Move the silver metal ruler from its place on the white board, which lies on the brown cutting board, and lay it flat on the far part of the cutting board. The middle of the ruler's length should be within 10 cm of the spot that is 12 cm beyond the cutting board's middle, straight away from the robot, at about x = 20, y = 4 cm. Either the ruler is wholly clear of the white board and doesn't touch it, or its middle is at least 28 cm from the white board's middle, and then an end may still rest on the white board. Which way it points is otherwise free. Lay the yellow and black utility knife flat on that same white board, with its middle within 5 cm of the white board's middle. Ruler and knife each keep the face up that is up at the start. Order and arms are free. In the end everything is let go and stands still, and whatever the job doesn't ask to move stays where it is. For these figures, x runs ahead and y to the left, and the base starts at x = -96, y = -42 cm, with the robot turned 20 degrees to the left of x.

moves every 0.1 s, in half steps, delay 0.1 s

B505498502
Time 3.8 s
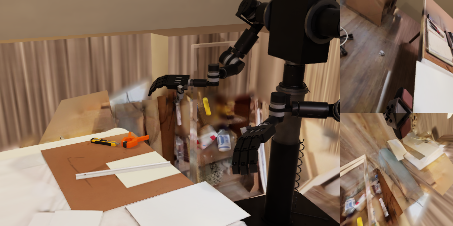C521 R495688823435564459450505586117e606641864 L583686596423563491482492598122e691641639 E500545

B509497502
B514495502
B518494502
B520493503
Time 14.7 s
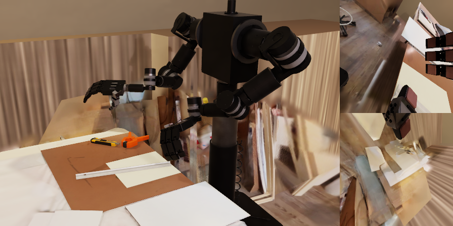C521 R395690797439564453442505582117e501664850 L500703654425558470469508595076e580652677 E500545

R500484500e500490500 L503504499e505492503
R502490501e502490501 Le505490503
R500492500
R500494500
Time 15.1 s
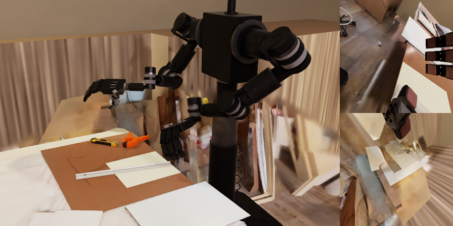C521 R395688797439564453442505581117e501664850 L500703654425559470468508595075e580652677 E500545

hold
hold
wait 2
L495514497
L489528495
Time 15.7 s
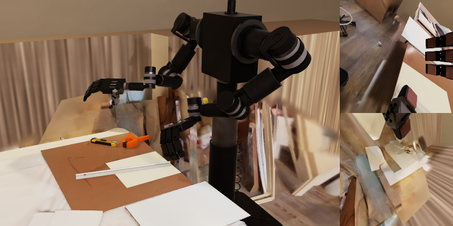C521 R395687797439564453442505581117e501666849 L500704654425559470468508595075e580654677 E500545

R498504499 L491544496
L495548497499502502500e512550512
L496538498e513532511
R500492500 L504530500
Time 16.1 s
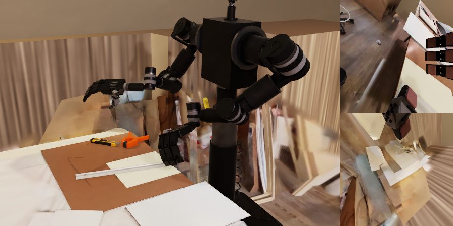C521 R395689797439564453442505581117e500672849 L499713653424558471469508595076e580661678 E500545

R502486501 L498512499
R500488500 L497514501
R502486501 L500506500e504502504
R502490501 Le507504508
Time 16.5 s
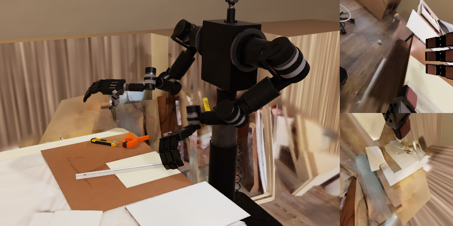C521 R395688797439564453442505581117e499674849 L498714653424558471470508595076e580663677 E500545

R500494500
hold
hold
hold
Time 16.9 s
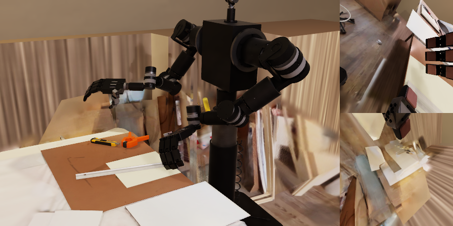C521 R395688797439564453442505581117e499674849 L499715653424558471470508595076e580663678 E500545

hold
L500504500
L500506500
hold
Le509502509
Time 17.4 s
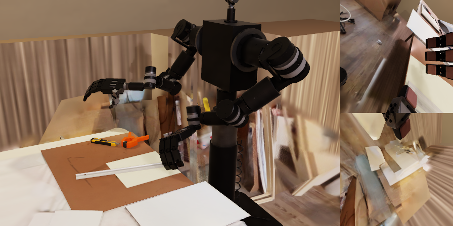C521 R395687797439564453442505581117e499674849 L499715653424558471470508595075e580663677 E500545

Le511504510
Re502496501 L502506501e506498505
Re501490503 Le504492502
Re502490501
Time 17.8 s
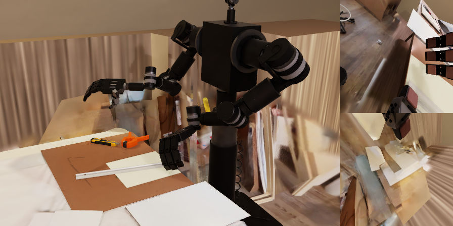C521 R395688797439564453442505581117e499675849 L499715653424558471469508595075e581664678 E500545

Re502490501 Le504492504
Le508492506
Le505492503
Re504492502
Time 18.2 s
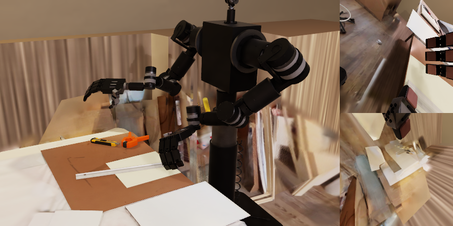C521 R395688797439564453442505581117e498675849 L499715653424558470469508595076e581664678 E500545

Re504492502 Le504492502
Le506492505
hold
Re504492502
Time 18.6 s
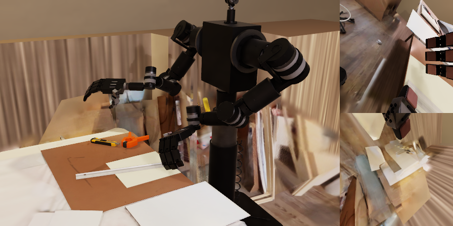C521 R395688797439564453442505581117e498675849 L499715653424558470469508595076e581664678 E500545

Re504492502
Le506492505
Le506492505
Re504490502
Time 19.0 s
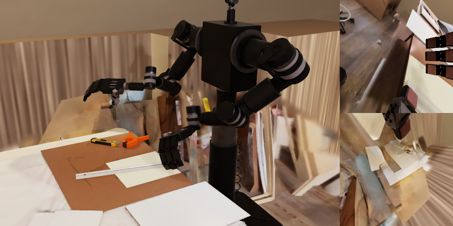C521 R395688797439564453442505581117e498675849 L499715653424558470469508595076e581664678 E500545

Re504490502
Le506492505
Le510492507
Re504490502 L504504500
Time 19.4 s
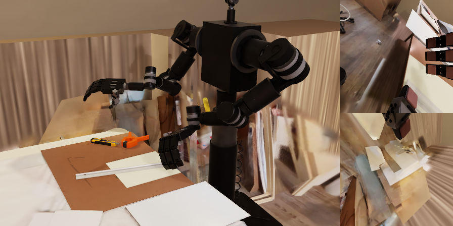C521 R395688797439564453442505581117e499675849 L498715653424558470469508595076e580664678 E500545

Re504490502 Le502492501
Le506492505
hold
hold
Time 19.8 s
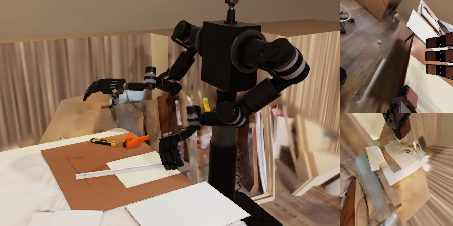C521 R395688797439564453442505581117e499675849 L499715653424558471469508595076e581665678 E500545

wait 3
L500496500
L500492500
L519494507
L538498514e552522512
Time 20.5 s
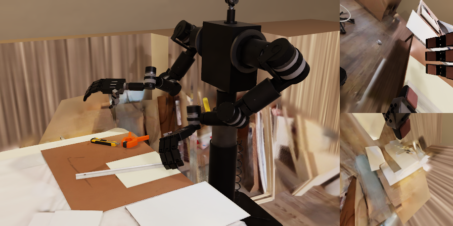C521 R395688797439564453442505581117e499675849 L500714654424558470469508595076e582665678 E500545

L524508510e544512524
L512516504
L492506494
L484502488
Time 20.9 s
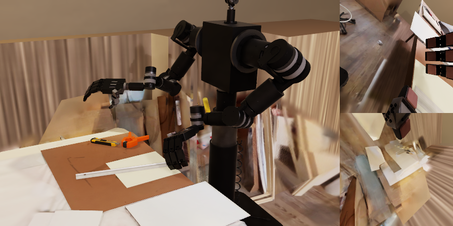C521 R395688797439564453442505581117e498675848 L503716655424558470469508595076e587667681 E500545

L480498486500504500500e505498507
L478498487e513502504
L493502492
Le506504496
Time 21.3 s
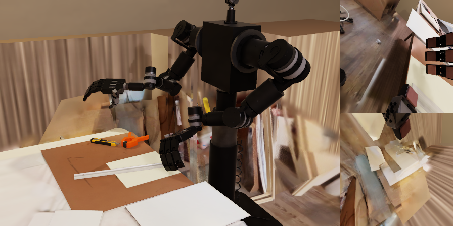C521 R395688797439564453442505581117e498675848 L499716652424558472471508595076e587666681 E500545

hold
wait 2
L496500496500504500500
L493500492
L487500482500504500500
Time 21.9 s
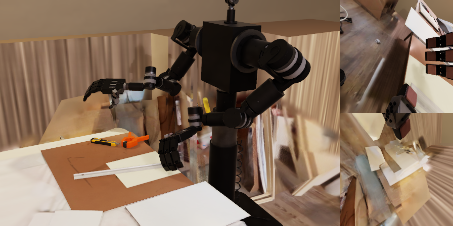C521 R395688797439564453442505581117e498675848 L498716651423558473472508596075e587667680 E500545

L478498476500508500500
L469498467500510500500
L463500462500510500500e505510471
L455500455500512500500e503508468
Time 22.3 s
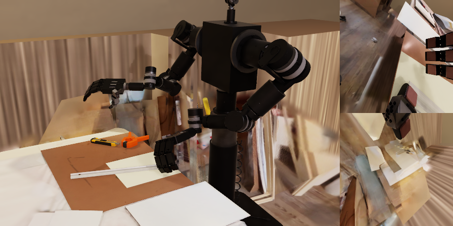C521 R395688797439564453442505581117e498675848 L491716645421558479480508598076e588669673 E500545

L453500455500514500500
L450498453500514500500
L449498455500514500500
L448498456500514500500
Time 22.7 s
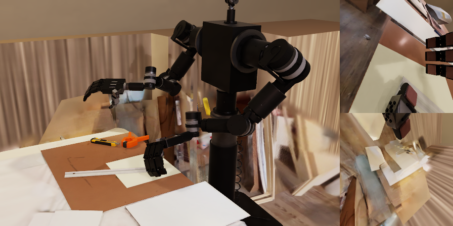C521 R395688797439564453442505581117e498675848 L482716637420558487489508599076e587671665 E500545

L447498458500514500500
L444498459500512500500
L443498461498512499500
L442496464497514501500
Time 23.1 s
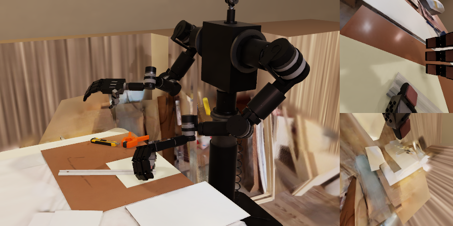C521 R395688797439564453442505581117e498675848 L469716628419559496501508600076e582670656 E500545

L442496464499514502500
L441496466500514500500
L440496468498514499500
L439496470498514499500e466478492
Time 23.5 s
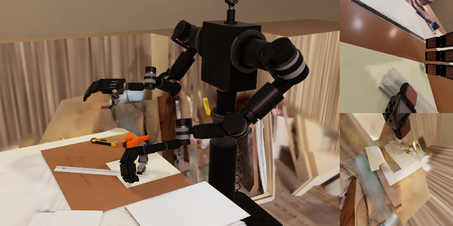C521 R395688796439564453442505581117e498675848 L456716621419558505512508599076e576666651 E500545

L440496472500514500500e462474499
L451498478500510500500
L458496481498508499500
L470496489498506499500
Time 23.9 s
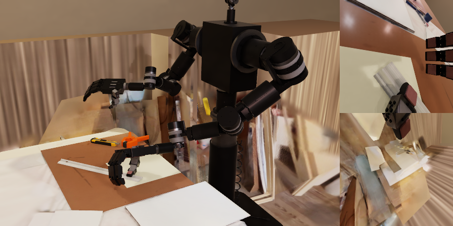C521 R395688796439564453442505581117e498675848 L445716616420558513521508598076e569662650 E500545

L481496493498504499500
L492498498
hold
hold
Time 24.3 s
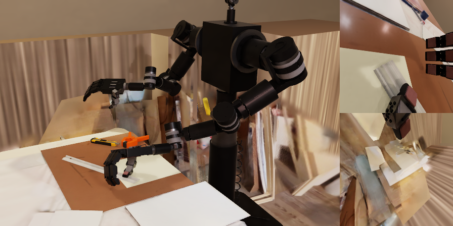C521 R395688796439564453442505581117e498675848 L442716615420559513522508597076e568661648 E500545

hold
L509482496500508500500
L521466490500514500500
L558474468503522504500
L586486462502532501500
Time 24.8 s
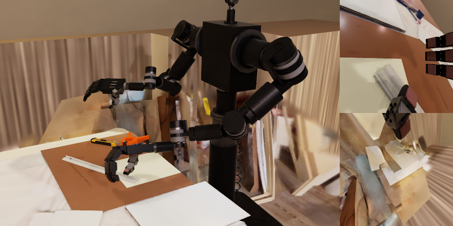C521 R395688797439564453442505582117e499675849 L445711615422558521531508595076e576665640 E500545

L585506459500526500500
L566518465500520500500
L538522481498514499500
L519522489498508499500
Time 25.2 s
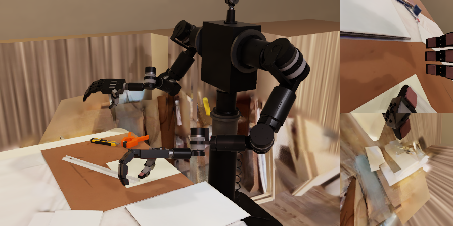C521 R394688795440564453441505581117e498675848 L462713607426558535548508587076e599672621 E500545

L506512496
hold
hold
hold
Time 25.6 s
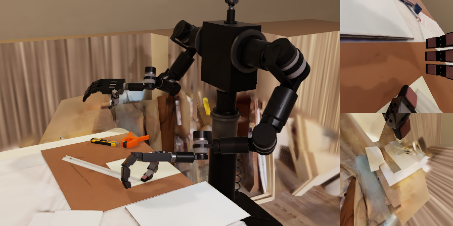C521 R394688795440564453441505581117e498675848 L463715607427558536549508587076e601671619 E500545

L495506502
L490512502500502500500
L494510504
L497506501
Le502504514
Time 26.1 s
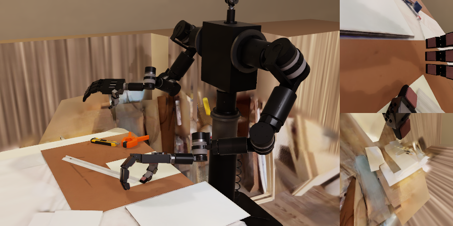C521 R394688795440564453441505581117e498675848 L461717607428558537550508586076e599671619 E500545

Le503504513
hold
hold
hold
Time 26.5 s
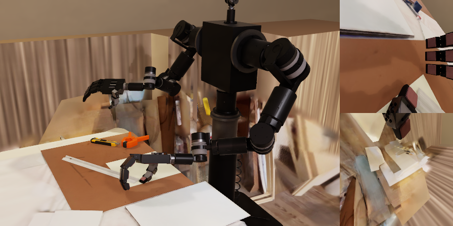C521 R394688795440564453441505581117e498675848 L461717607428558537550508586076e599672620 E500545

hold
hold
L500496500
L500492500
L496494503
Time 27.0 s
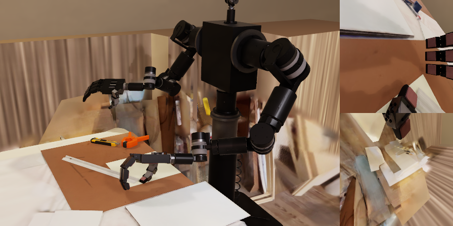C521 R394688795440564453441505581117e498675848 L461716607428558537550508586076e599671620 E500545

L491498504
L481498511
L474498516
L462498521
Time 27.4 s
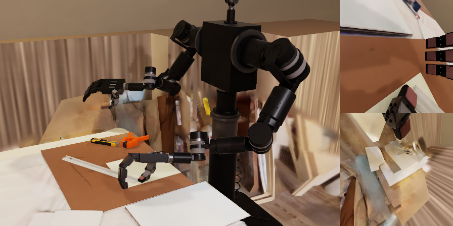C521 R394688795440564453441505581117e498675848 L458716609428559537550508586076e595671623 E500545

L453498523500502500500e453492535
L446496527e446488540
L443498529500502500500
L442496531
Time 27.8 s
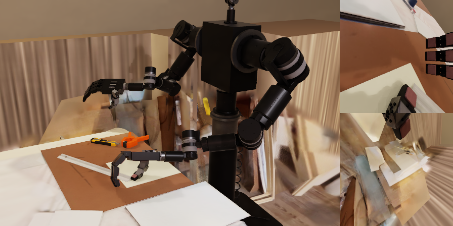C521 R394688795440564453441505581117e498675848 L447717614428558538551507586076e585668629 E500545

L443494529
L452496525499502502500
L460496522
L473496513e467484548
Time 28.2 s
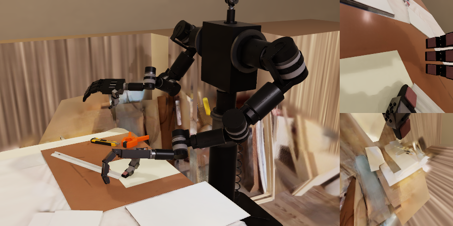C521 R394688795440564453441505581117e498675848 L437717619428558539552508585076e573663637 E500545

L483496512e480490544
L495502506
hold
hold
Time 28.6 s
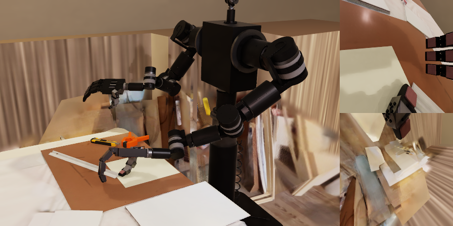C521 R394688795440564453442505581117e498675848 L435716621428558538552508585076e569661642 E500545

hold
R502498487500492500460 L507482495
R502498474501484503460 L515466488
R505500451502466505477 L535444466
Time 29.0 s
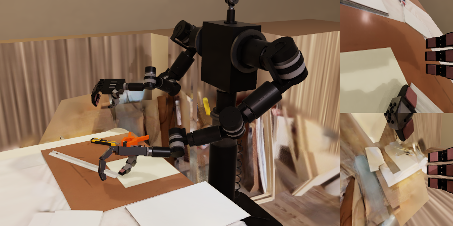C521 R394688793441564450438505578078e497675850 L435713621429558538553509585076e573663640 E500545

R508500430504452504479 L548428453
R508500421504446504500 L559426436
R508500412504442506500 L564432429
R506500411505442509500 L570442421
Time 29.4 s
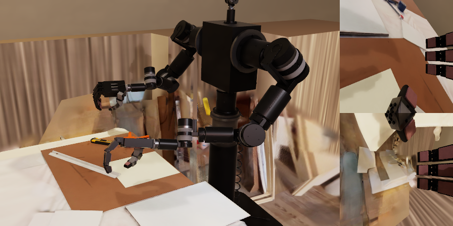C521 R397688775464563431411500546055e492672863 L446697609429559539554509584076e588671638 E500545

R505502413503442508500 L572452417
R505502413504442506500 L574464418
R503502412505442507500 L572472422
R501504411505442509500 L561482432
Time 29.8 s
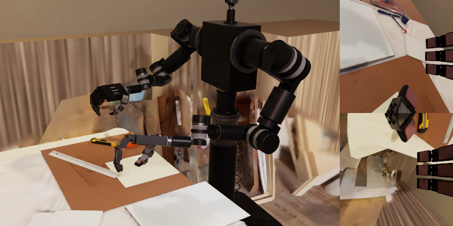C521 R399689757491564423400495508056e479664872 L459689595429558540553508584076e596674644 E500545

R501506411505442509500 L551490442
R501508411505442509500 L535496461
R499510412505442509500 L523498476
R500516420504446506500 L510498489
